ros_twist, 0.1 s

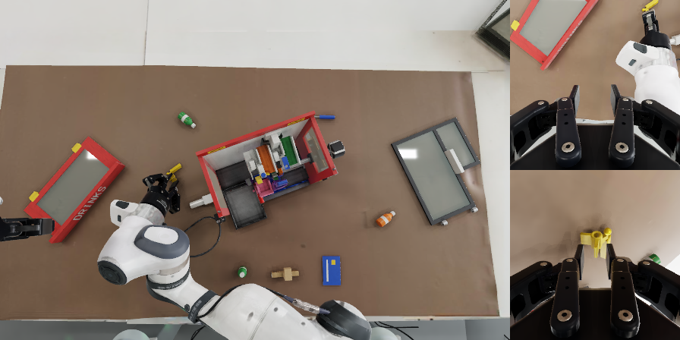R 544 257 32, 62 -12 -77, 70 51 49, 27. L 421 420 344, 0 0 -100, 6 -100 0, 41. Camera 451 20 890, 14 -2 -99, 0 -100 2

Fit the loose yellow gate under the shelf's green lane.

right_twist: {linear: {x: -0.003, y: 0.002, z: -0.002}, angular: {x: 0.03, y: -0.03, z: 0.00}}
right_gripper: {position: 0.000}
left_twist: {linear: {x: 0.000, y: 0.000, z: 0.000}, angular: {x: 0.00, y: 0.00, z: 0.00}}
left_gripper: {position: 0.041}
